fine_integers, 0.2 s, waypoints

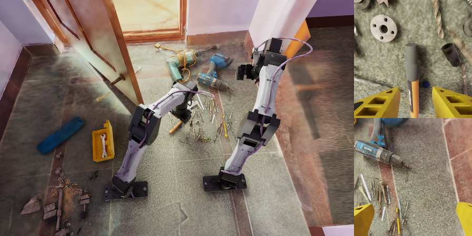R 420 -385 262, 48 -6 -87, -15 -99 -1, 94. L 338 -55 46, -3 1 -100, -72 -70 2, 35. Camera -142 -7 964, 47 -3 -88, -8 -100 -1
42030,-38460,26196,30084,-2246,7816,9429,33823,-5470,4578,28870,-12223,-548,3538

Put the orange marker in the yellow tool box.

42092,-38481,26192,30025,-2232,7828,9440,34493,-5617,4726,28946,-12229,-106,3454
